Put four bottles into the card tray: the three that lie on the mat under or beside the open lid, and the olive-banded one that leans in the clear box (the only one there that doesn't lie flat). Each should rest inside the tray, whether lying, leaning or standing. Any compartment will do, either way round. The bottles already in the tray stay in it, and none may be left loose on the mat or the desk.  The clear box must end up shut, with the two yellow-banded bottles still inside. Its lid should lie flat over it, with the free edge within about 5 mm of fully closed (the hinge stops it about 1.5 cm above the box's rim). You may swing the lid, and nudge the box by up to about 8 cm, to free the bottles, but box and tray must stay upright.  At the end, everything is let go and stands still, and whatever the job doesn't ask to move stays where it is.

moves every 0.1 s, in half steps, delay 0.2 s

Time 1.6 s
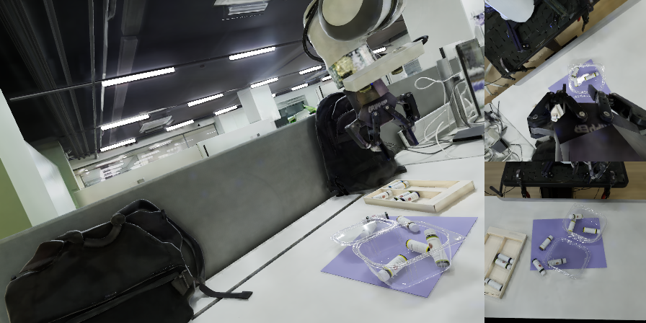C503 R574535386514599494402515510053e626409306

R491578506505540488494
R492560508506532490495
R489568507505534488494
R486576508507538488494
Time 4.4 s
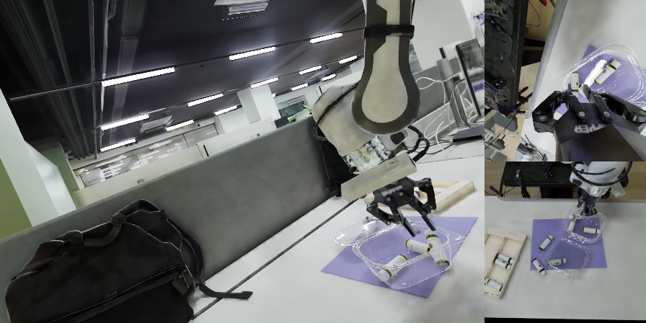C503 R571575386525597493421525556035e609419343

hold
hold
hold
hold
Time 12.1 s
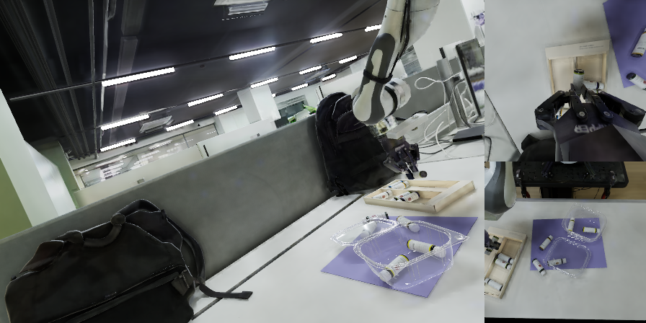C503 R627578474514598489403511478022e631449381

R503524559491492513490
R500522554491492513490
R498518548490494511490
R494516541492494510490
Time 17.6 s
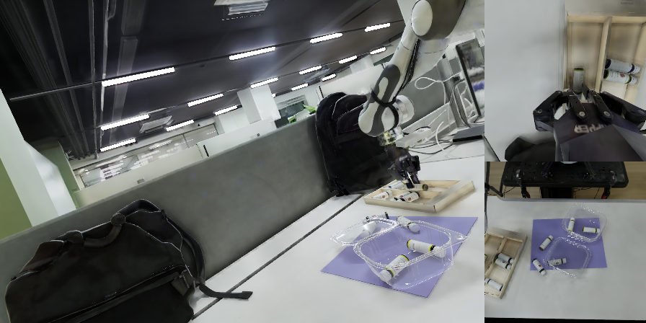C503 R633589492504599488405500470030e636473390

R449438455484540508500
R444468451482544509506
R441486449479546507506
R442494451477548508506
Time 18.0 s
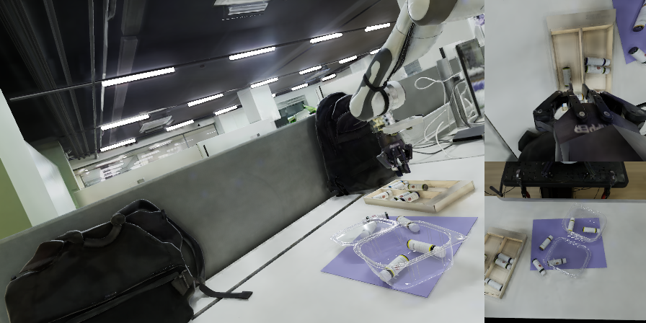C503 R626577489496599484401494489031e635467389

R442494453477548506500
R443490457477548506500
R442488461476548504500
R442484461474548505505
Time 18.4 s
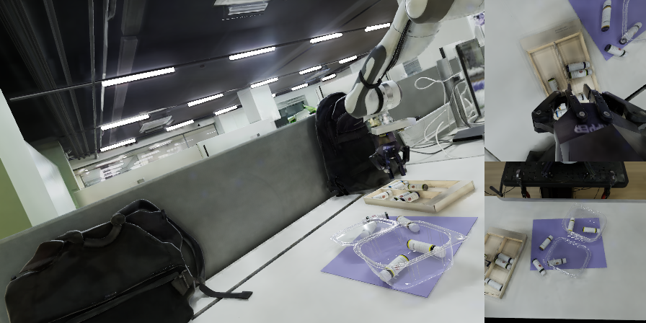C503 R617576484486596476402490514036e634466389

R443484463472546503505
R443482463472546503506
R444484467471546501500
R442486470471546501500
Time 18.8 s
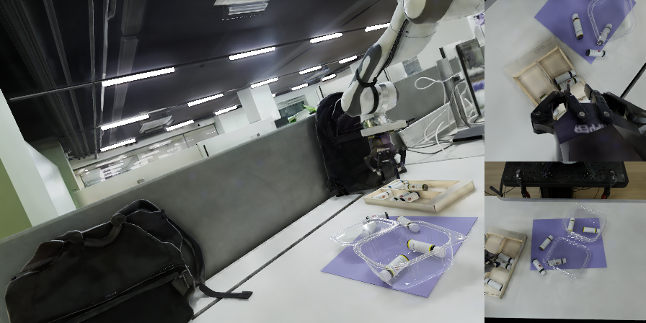C503 R609575479478593470407490536042e633466389

R442488470469544500500
R442488470467544500500
R442490470467544498500
R441494472467542498506
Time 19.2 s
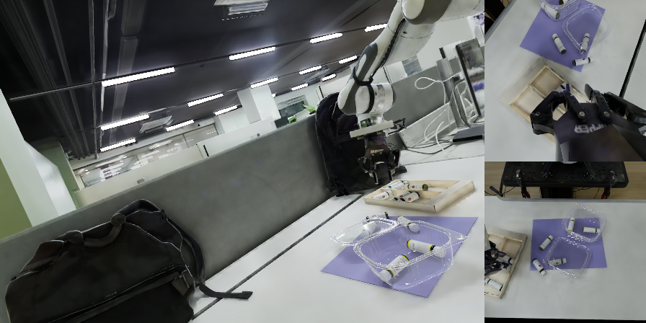C503 R599572474468587463421497561043e632466389

R442496474465542499506
R442498474464540497507
R442498474462540497500
R442498474462540496500
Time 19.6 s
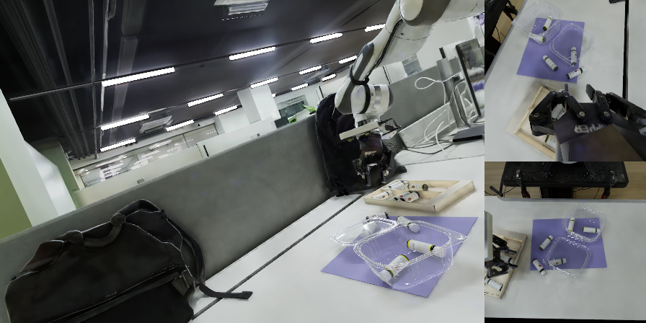C503 R591570470461582458434507575049e631466389

R440496474460538496500
R440498474460538496500
R440502474459536494500
R440508474459536494505
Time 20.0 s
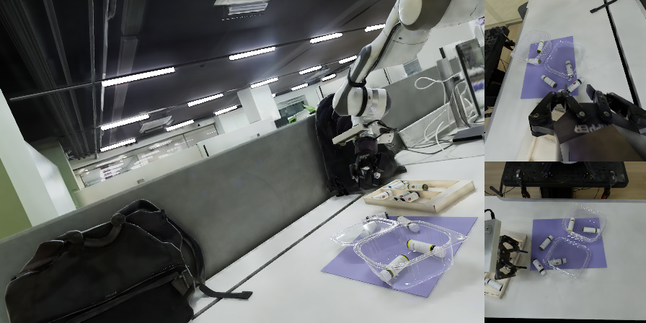C503 R581569465452573452453525585051e629469389

R437512473457534493505
R435518472455532493505
R432524470455532493500
R433534472457530493500
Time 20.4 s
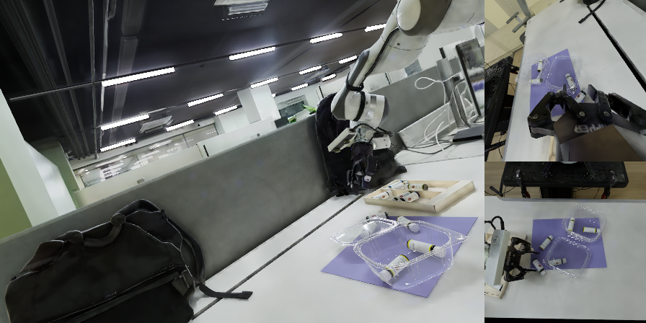C503 R573569461446566448468541586057e628471390

R437540473459526494500
R449536478466520495500
R457534484472516495500
R466528488476512496500
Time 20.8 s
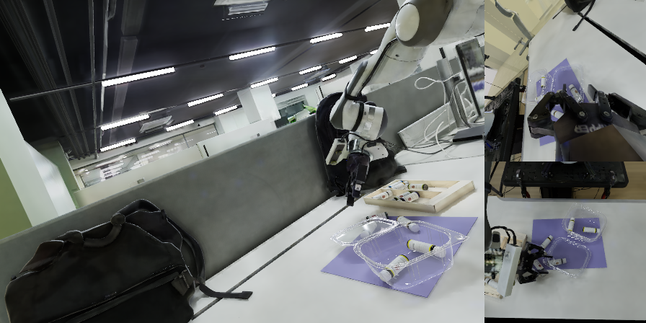C503 R563573456440557444482558579057e626476391

R473524493481508497500
R478520493483506498500
R480518495487506499500
R482518496487506499500
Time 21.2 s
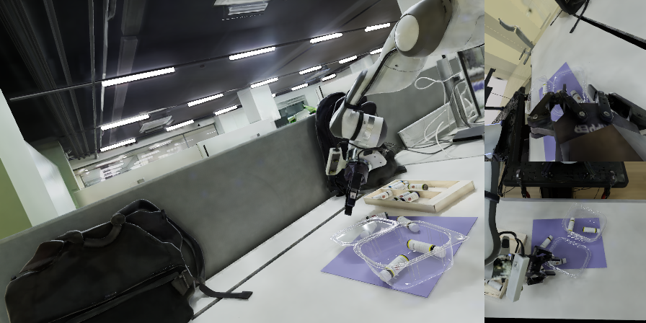C503 R557577454437552442490568573057e624481392

R484516496490504501500
R484518496490504501500
R484516496490504501500
R489514499492502500500
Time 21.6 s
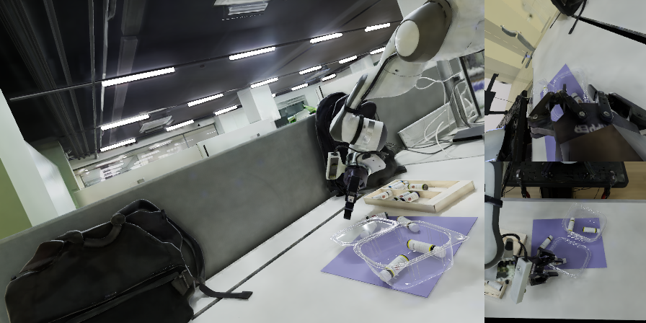C503 R555579453436550442492571570057e623484392

R492510500494502500500
R496506501
R496504501
R498504501
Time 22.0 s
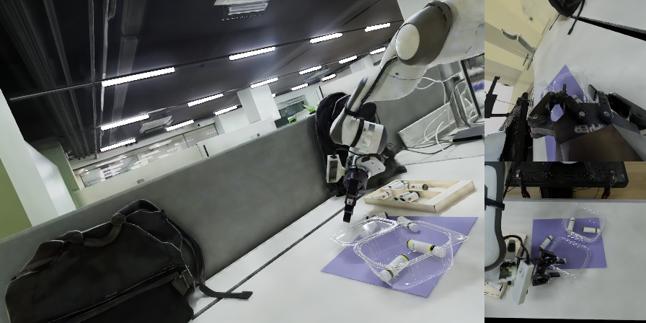C503 R554580452435549442493573569057e623485392

R498504501
R498504501
R498504501
R498504501
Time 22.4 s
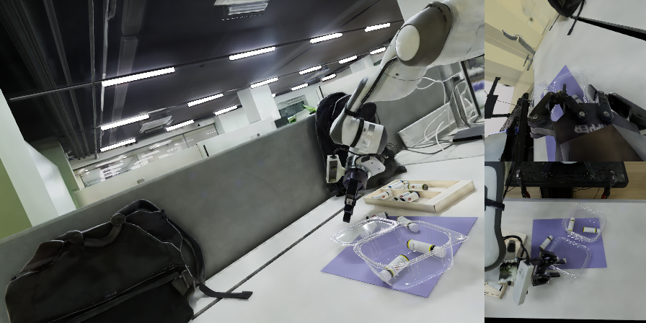C503 R554580452435549441494573568057e623486392

hold
hold
hold
hold
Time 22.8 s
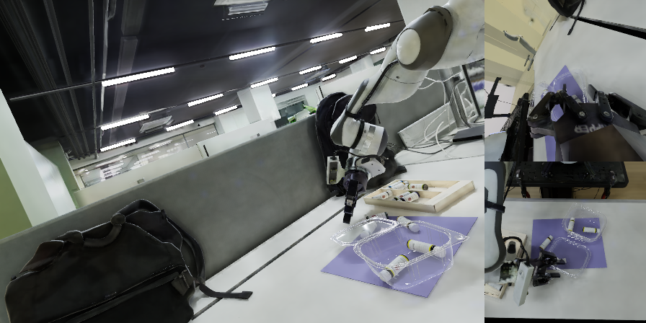C503 R553581452435548441493574567057e623488392

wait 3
R493514489
R484528479
R477536469
R473538461
R481530459
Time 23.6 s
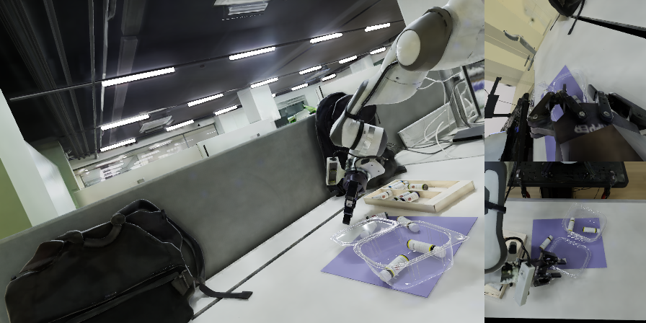C503 R552582451436548440493574567057e622488392

R489520457
R500508469
R505498480506500500500
R505478486506500500500
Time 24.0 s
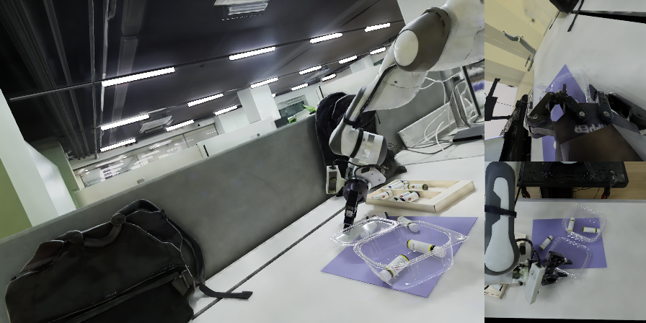C503 R549587446435547440493575566057e621488392

R503462489506500500500
R503448487506500500500
R502438483506500500500
R502430477
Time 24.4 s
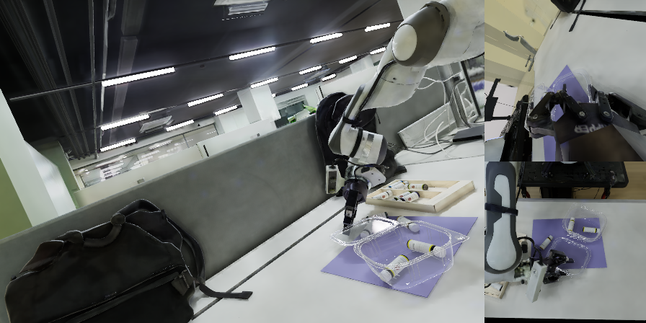C503 R548584445435547440493575566057e621483391

R503424470
R506416461
R507410457
R512404443508502498500
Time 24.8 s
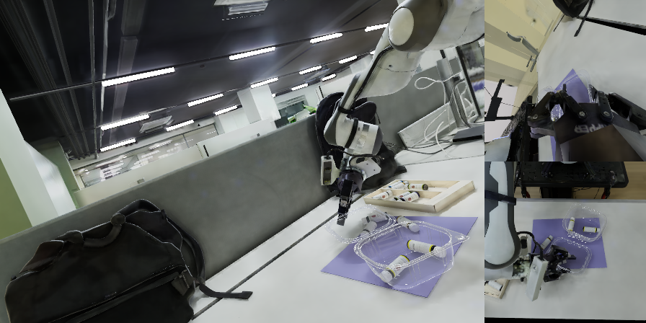C503 R546574443435547440492575566057e621474390

R516400434509500496500
R522406418522494490500
R528414408532488488500
R531432397542484481500
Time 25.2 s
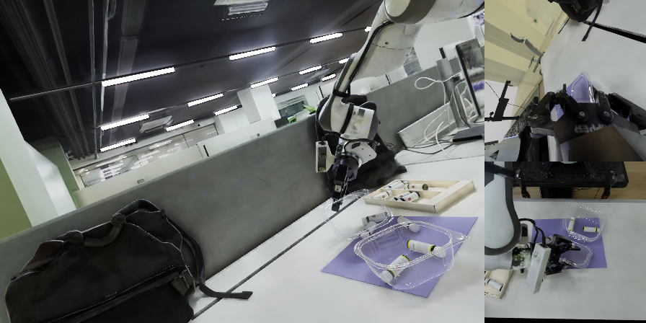C503 R546560438436548440492573567057e621459385

R539448389550480477500
R543466381553478472500
R549476378554478469500
R555490378554480469500
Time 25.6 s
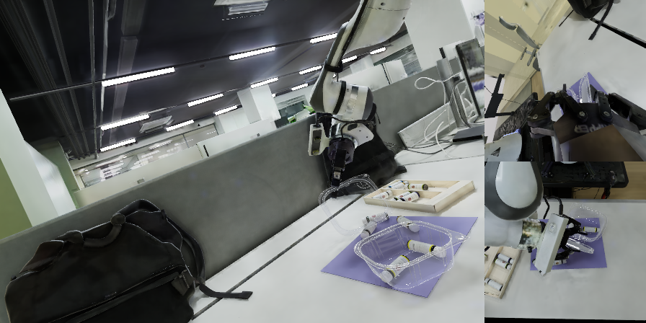C503 R546550428444563446492561579057e619439372

R557498380554480469500
R560510383554482469500
R561518387556482469500
R561528393555484467500
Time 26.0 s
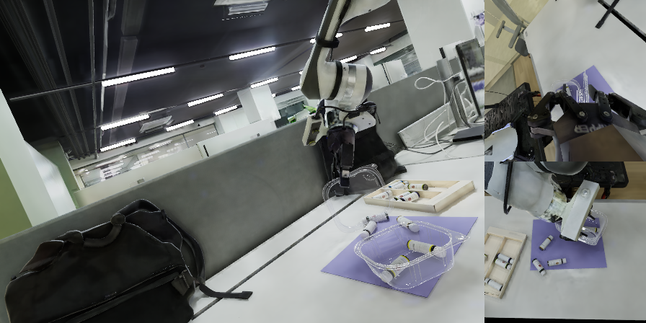C503 R548550414458580458492543590057e617424355

R560536398555486467500
R557544402553490465506
R556548407553492465506
R552556422554494467524
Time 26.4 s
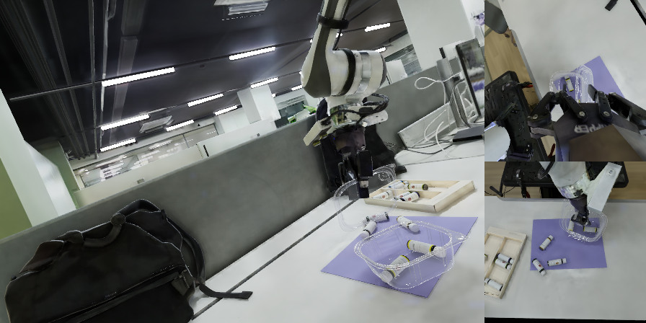C503 R552556401473594478492521597058e615416340

R545562436552494470519
R539558442541494477523
R530552442529496486513
R526536440517498494505
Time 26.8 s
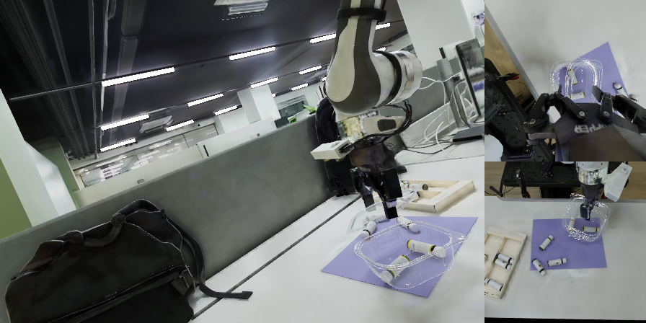C503 R557565391490599500491499600084e613414334

R521524439510498497500
R518488458506498500500
R515456478
R520448522504504501492
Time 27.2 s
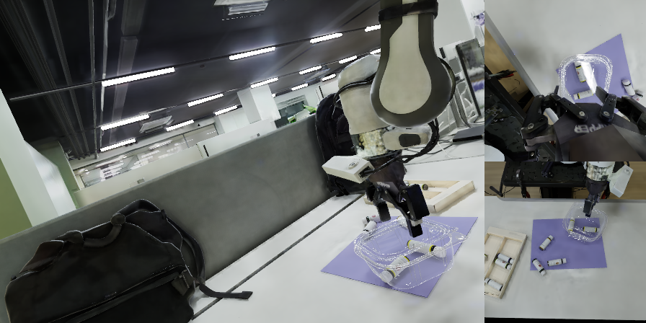C503 R559571382494600505492494600088e612414333

R528452553502506499492
R535464569499508498493
R537476585499510496492
R534484592497512497492
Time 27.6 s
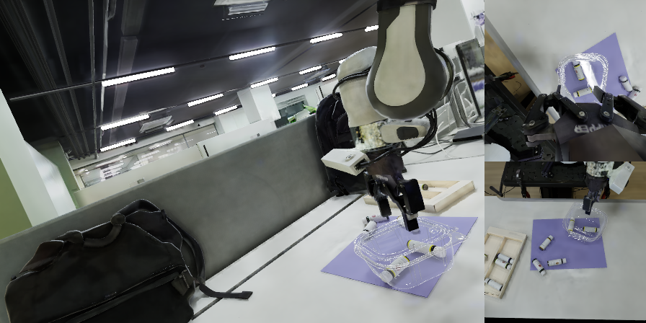C503 R561566387493600506498493600080e614413330

R531490593495512497492
R523498571497506497500
R523502571495506497492
R522504575495506497492
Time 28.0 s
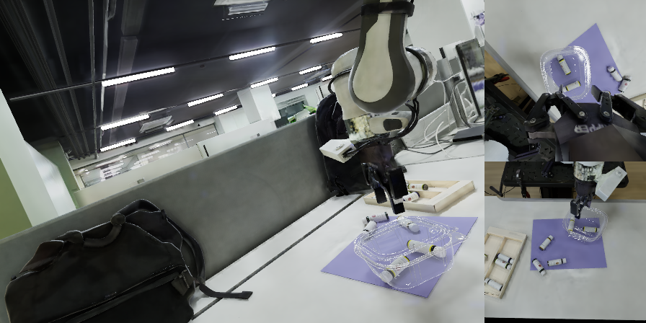C503 R564563399494600506508494600072e615414333

R525502587495510495493
R521500571497506497500
R522500575497506497492
R522502577497508495492
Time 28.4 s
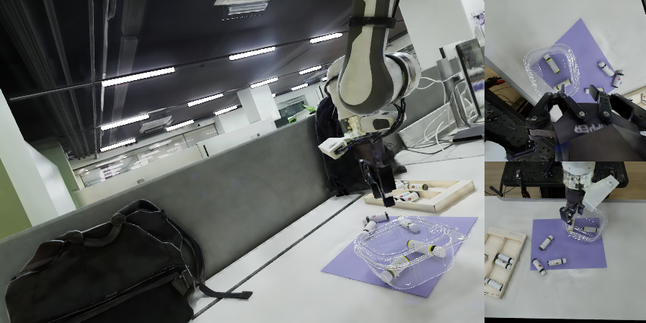C503 R567562412495600504516497599064e614416339

R527500588495510495493
R523500571497508495500
R522502577497510495492
R523504579497512495492
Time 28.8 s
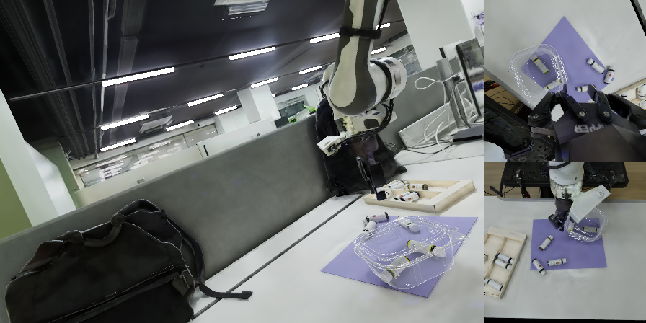C503 R570562423496600503523498597056e614418345

R523504589497514495493
R521504571497510495500
R522516575497508495495
R522528577497506495495
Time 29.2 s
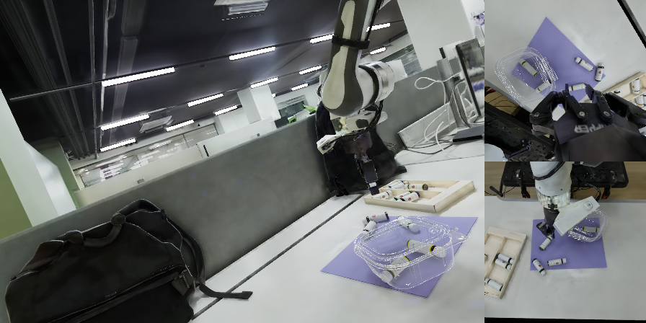C503 R572561433497600502530499595047e613421350

R524536583497506495500
R524552585497504497500
R523562579
R520564569
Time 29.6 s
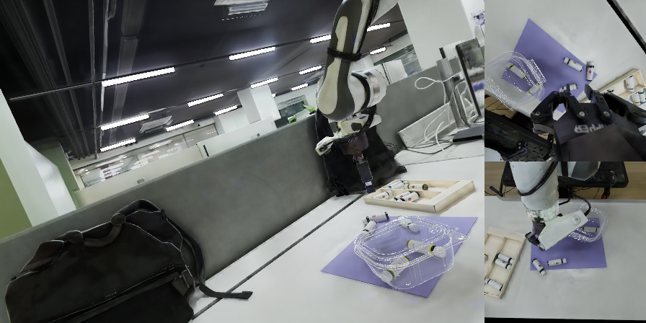C503 R575564443499600500535500593042e612426357

R513550548
R511542541499494498500
R509534535499492498500
R509528533501492498500
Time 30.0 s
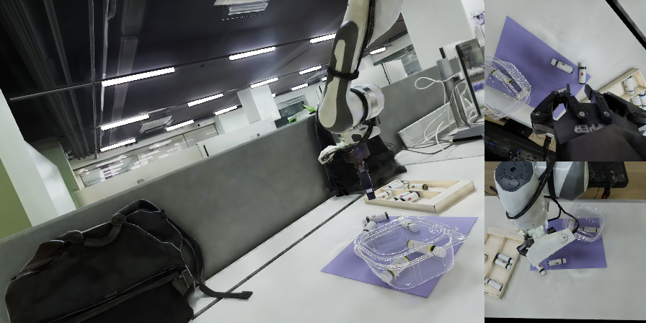C503 R578573453499600499539501592042e610434366

R510524529501492498500
R510522524501492498500
R512520522500490500500
R511518520500490500500
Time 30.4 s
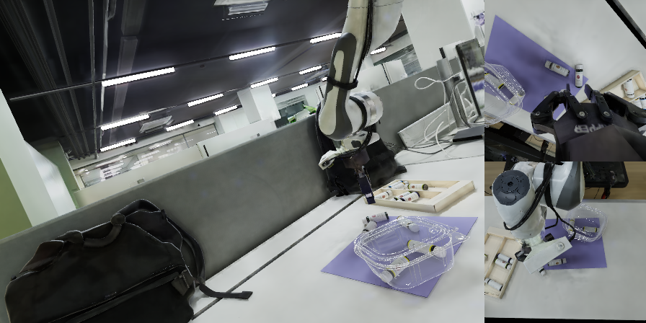C503 R578577456500600499540501592042e609438369

R511516518500490500500
R511516518500492500500
R508512514500492500500
R507508511500492500500
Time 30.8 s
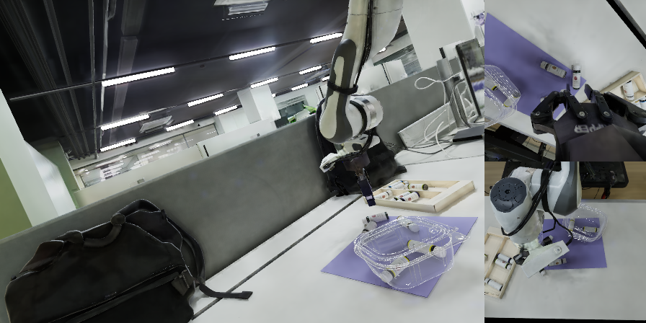C503 R579580458500600499539501592042e609441371

R508504506500492500500
R507502502500490500500
R507500502500490500500
R506500500500492500500
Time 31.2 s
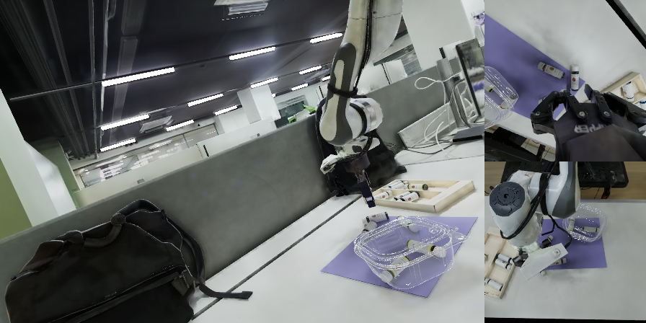C503 R579581460500600499539501592042e609442372

R504500501
hold
hold
hold
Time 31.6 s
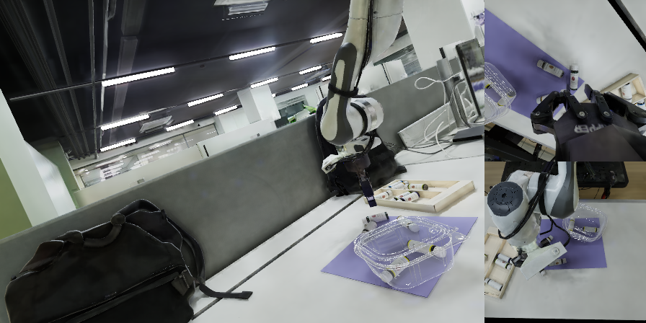C503 R580581460500600499536501593042e609442373

hold
R501524498
R503548497499498498500
R503566497
R501574502
R500566508
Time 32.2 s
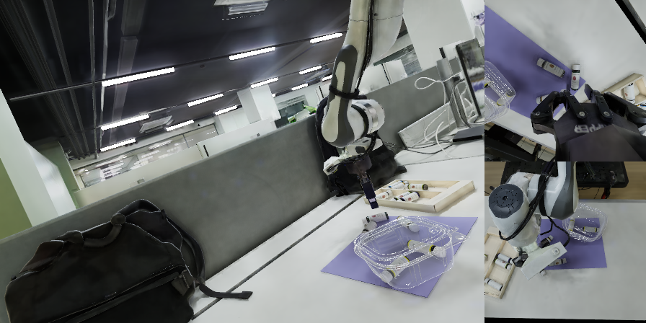C503 R580585458500600498535502594042e609444374

R497554511
R497536513
R497522513
R497510511
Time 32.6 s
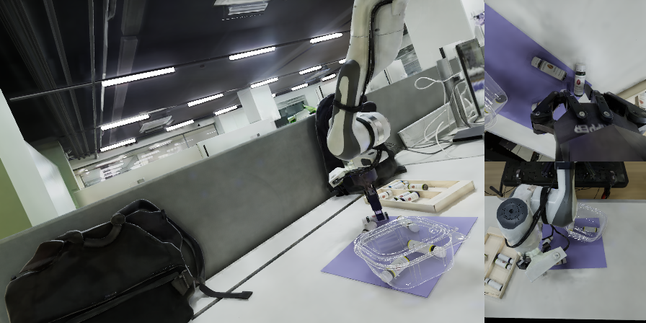C503 R581594458501600497535502594042e608449377

R497504511
R496500509
R498500509
R498502507
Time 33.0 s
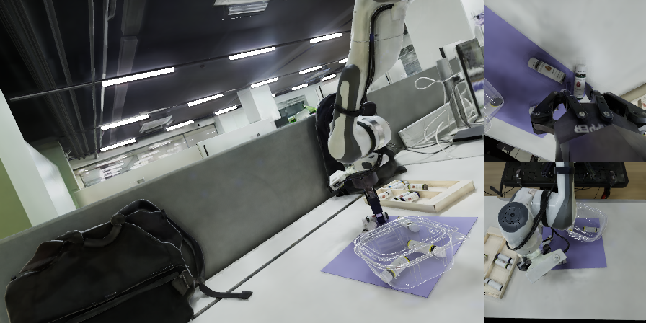C503 R580595458500600497535502594042e608450378

R498502507
R499502504504500501460
R501502504504500499460
R502500499502500499460
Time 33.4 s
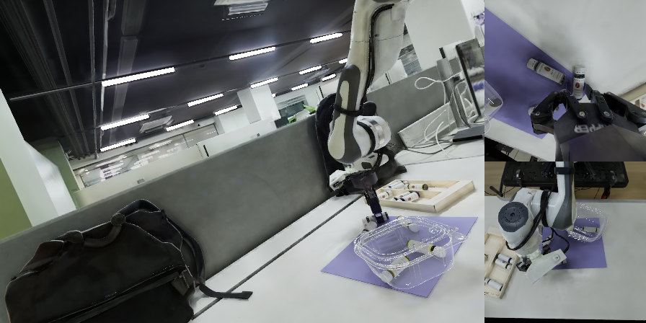C503 R580595459500600499534501594040e607450378

R501500498500500500470
R501500496500500500477
R501500496500500500477
R501500496500500500478
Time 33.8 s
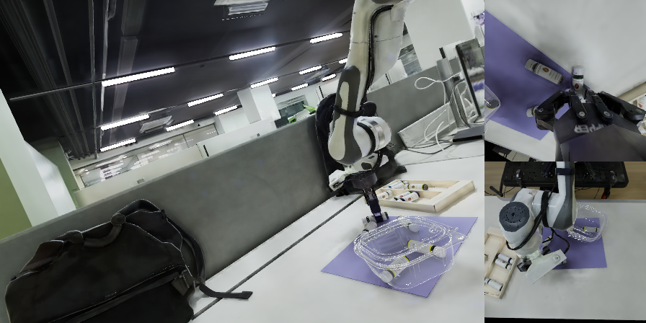C503 R580595460500600500534500594023e607450378

R501500496
R501500496
R501500496
R501500496
R501470496
R501440496
R517406495500502500490
R533376493498504501490
R563392488496508501490
R584422482496510501490
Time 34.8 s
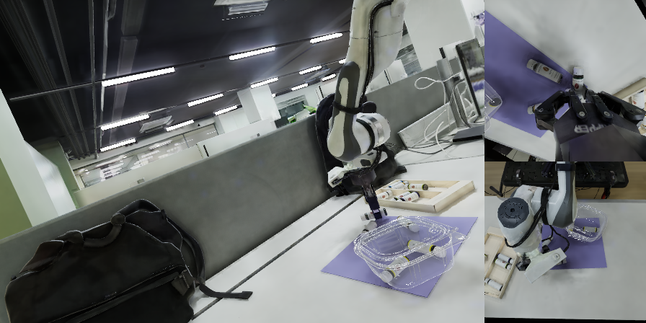C503 R581590461500600501534499594023e608448376

R598456481496512501490
R579478479494510502490
R575490485497508503490
R574494489499508502490
